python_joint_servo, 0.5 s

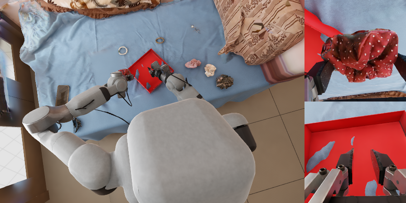R joints -66 73 8 100 19 -40 4, 503 -70 78, 67 28 -68, 35 -93 -3, 27. L joints 5 -47 64 -104 73 -19 55, 483 108 94, 49 -10 -87, 22 98 1, 76. Camera 70 33 1137, 18 -5 -98, -26 -96 0
right.servo_j([-1.148, 1.275, 0.141, 1.745, 0.326, -0.703, 0.065])
right.gripper.move(0.027)
left.servo_j([0.081, -0.825, 1.120, -1.807, 1.269, -0.338, 0.960])
left.gripper.move(0.076)

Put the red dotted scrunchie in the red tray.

right.servo_j([-0.480, 1.025, -0.345, 1.328, 1.154, -0.731, 0.424])
right.gripper.move(0.030)
left.servo_j([0.157, -1.152, 1.092, -1.686, 1.263, -0.300, 1.147])
left.gripper.move(0.036)
